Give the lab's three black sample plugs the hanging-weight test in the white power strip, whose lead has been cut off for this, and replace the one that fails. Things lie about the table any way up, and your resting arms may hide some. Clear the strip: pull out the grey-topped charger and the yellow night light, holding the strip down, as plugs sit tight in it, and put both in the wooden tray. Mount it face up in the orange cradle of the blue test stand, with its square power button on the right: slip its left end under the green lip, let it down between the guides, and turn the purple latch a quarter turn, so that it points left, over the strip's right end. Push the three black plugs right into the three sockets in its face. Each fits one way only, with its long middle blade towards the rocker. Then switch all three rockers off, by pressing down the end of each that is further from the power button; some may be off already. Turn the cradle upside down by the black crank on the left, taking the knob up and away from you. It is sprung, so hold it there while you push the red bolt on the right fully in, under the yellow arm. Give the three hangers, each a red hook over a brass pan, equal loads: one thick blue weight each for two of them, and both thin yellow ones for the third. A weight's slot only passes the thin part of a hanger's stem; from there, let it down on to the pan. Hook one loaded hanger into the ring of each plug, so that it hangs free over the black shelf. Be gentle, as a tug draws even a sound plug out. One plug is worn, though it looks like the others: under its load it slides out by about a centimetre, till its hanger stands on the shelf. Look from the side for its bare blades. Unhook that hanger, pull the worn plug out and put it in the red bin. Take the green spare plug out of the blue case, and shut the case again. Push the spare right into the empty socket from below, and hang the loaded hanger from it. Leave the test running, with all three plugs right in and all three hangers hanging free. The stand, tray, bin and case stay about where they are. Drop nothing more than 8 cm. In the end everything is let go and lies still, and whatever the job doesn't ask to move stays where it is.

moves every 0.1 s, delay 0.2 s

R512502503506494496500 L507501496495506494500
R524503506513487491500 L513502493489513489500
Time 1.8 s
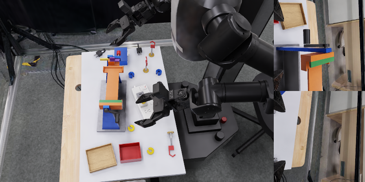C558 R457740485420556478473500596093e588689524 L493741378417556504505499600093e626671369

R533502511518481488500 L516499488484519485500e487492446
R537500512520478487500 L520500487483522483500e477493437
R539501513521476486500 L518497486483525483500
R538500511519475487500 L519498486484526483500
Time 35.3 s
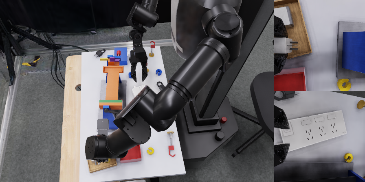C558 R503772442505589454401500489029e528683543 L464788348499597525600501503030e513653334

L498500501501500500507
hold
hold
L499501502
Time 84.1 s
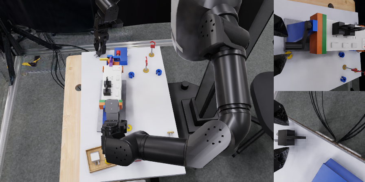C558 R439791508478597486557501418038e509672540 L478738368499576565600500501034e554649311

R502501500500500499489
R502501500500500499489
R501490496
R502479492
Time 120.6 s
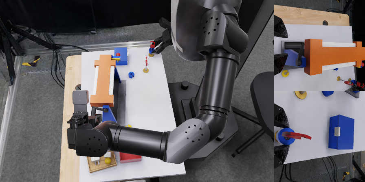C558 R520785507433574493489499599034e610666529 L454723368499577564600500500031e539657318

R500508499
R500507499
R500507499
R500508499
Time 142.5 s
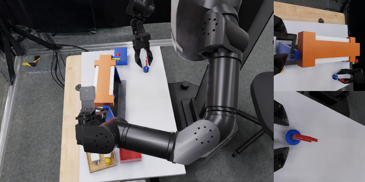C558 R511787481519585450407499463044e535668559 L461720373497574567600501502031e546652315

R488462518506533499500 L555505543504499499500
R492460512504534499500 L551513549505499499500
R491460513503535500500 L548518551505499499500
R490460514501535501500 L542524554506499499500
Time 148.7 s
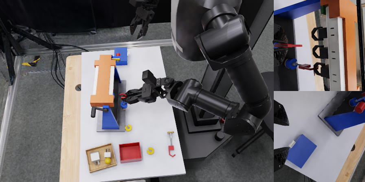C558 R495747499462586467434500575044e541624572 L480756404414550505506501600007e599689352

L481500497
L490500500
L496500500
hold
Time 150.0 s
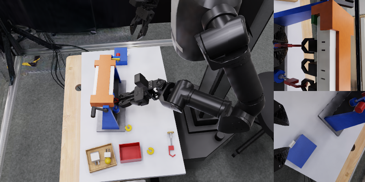C558 R495747499462586467434500575044e541624572 L470756400413549500500500600007e595693356

L491503500
L491503500
L495501500
L496503500
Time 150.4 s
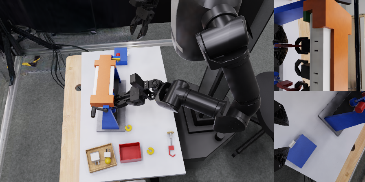C558 R495747499462586467434500575044e541624572 L466756400412548500500500600007e592695358

L495504500
L495505500
L497505500
L499505500
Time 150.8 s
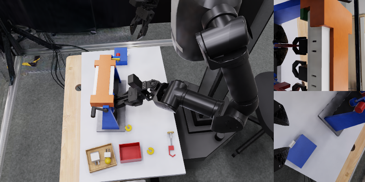C558 R495747499462586467434500575044e541624572 L464757400412548500500500600007e591696358

L500503501500500499515
L501502501500500499515
L501501500500500500513
L501501500500500500506
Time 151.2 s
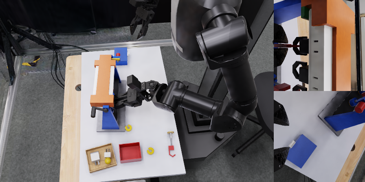C558 R495747499462586467434500575044e541624572 L463759400413549500500500600015e590696359

L502502500
L502503501
L502503500
L502502500
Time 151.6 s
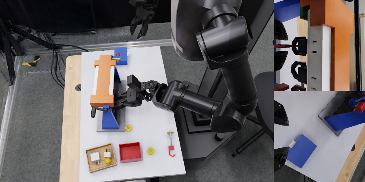C558 R495747499462586467434500575044e541624572 L463758400412548500500500600021e590696359

L502502500
L502502500
L502502500
L502502500
L502502500
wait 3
L511499500
L521496500
L532495501
L537494501501500499500
L538504488509495493507
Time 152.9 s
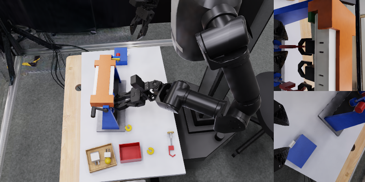C558 R495747499462586467434500575044e541624572 L470757400412548499499500600021e595693357

L536511475517489487507
L529515462521485484507
L525517459523485483500
L523517456522484483500
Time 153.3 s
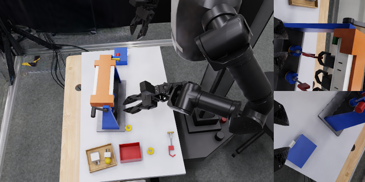C558 R495747499462586467434500575044e541624572 L484761395420560501488483598026e604687354

L523516455521483482500e511488496
L528515461520482481506e511491500
L532513463519480482506
L539514468516478480507
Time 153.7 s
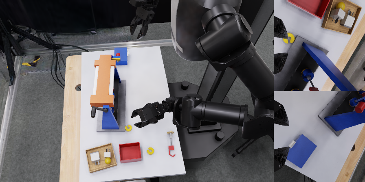C558 R495747499462587467434500575044e541624572 L495769381438578508459459582029e609681351

L544514470513476478505
L543513475511476479505
L544513476511476479500
L544513476511476478500
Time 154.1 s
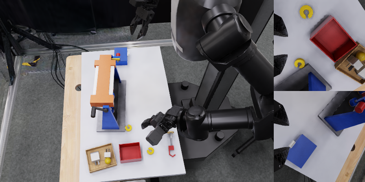C558 R495747499462587467434500575044e541624572 L511774370460591512425460553036e613679353

L545514475511475478500
L540512477510477480500
L536511479509479481500
L526508484506484486500
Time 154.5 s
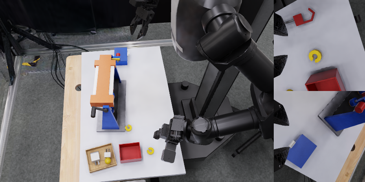C558 R495747499462586467434500575044e541624572 L530779361485597519403482518038e615679356

L519507488504488490500
L510504495503494495500
L502502497
hold
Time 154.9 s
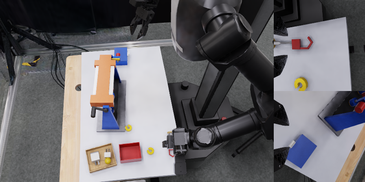C558 R495747499462586467434500575044e541624572 L540782356499597526400499497038e614680356

hold
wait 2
L500511501
L500522502
L501526505
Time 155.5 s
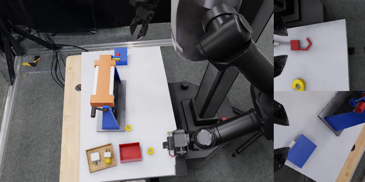C558 R495747499462587467434500575044e541624572 L540783356499596526400500496038e613680356

L501525505
L500515504500500500475
L500505502500500500475
L499501501500500500480
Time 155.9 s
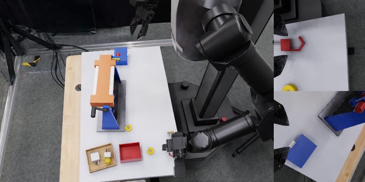C558 R495747499462587467434500575044e541624572 L540792356499596526400500496036e611683356

L500501501500500500489
L500500501500500500489
L501500501500500500489
L501488501
L501476501
L499469501
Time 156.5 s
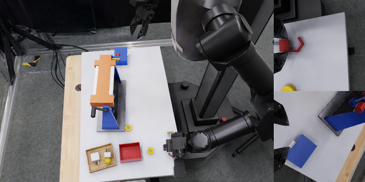C558 R495747499462587467434500575044e541624572 L541791357499596526400500497026e611683357

L499468501
L499480500
L500493500
hold
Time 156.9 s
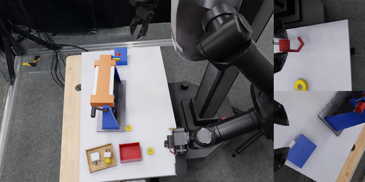C558 R495747499462587467434500575044e541624572 L540780357499597526400500497026e614680357

hold
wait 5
L494499509498507508490
L489497519497515516490
L488494532497521521490
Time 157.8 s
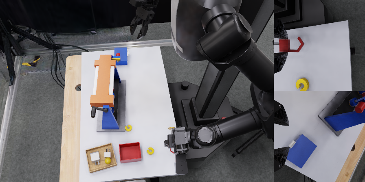C558 R495747499462587467434500575044e541624572 L539780357495597524400495500026e616678357

L487494535496524524490
L486493537495525525490
L487493537494524525490
L485492539493524525490
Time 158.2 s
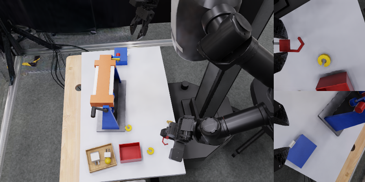C558 R495747499462587467434500575044e541624572 L531778369469592523413463532026e621672358

L486493541493524525490
L484492542492523526490
L485493541491521526490
L485492543490520526490
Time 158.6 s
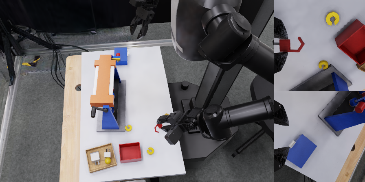C558 R495747499462587467434500575044e541624572 L524774383444579526449443564026e625669361

L487494542489520526490
L486495543487518526490
L485496541485516527490
L486495542485514527490
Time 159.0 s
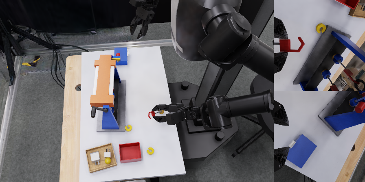C558 R495747499462587467434500575044e541624572 L517770396427561531488444582026e625671364

L486497539484512528490e478530516
L485497539484511528490e470535512
L485498539483512528490
L486505532485510523490
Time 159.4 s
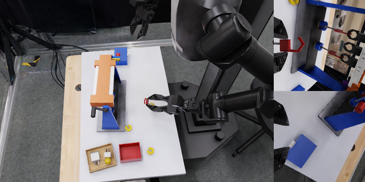C558 R495747499462587467434500575044e541624572 L510767410413535535524469592026e619680372

L487514524488508518490
L492518512493504509490e458526498
L495519502498501502490e468517492
L501514503
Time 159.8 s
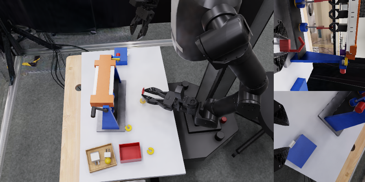C558 R495747499462587467434500575044e541624572 L504769422410514540541498591026e603694378

L501511502
L500506501500500500514
L500502501500500500514e494502496
L500500501500500500512e497501495
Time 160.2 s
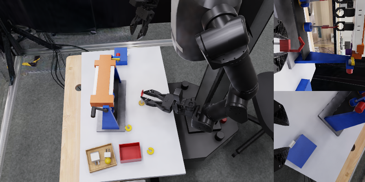C558 R495747499462587467434500575044e541624572 L505773422410514542542499591026e596698376

L501501501500501500505
hold
hold
hold
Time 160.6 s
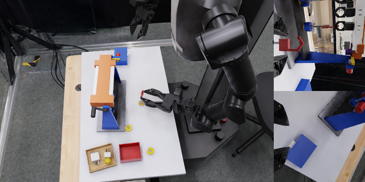C558 R495748499462587467434500575044e541624572 L505773423410514542542499591038e595698376

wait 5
L512498494
L524496489
L531500472497501495500
L528503459494501491500
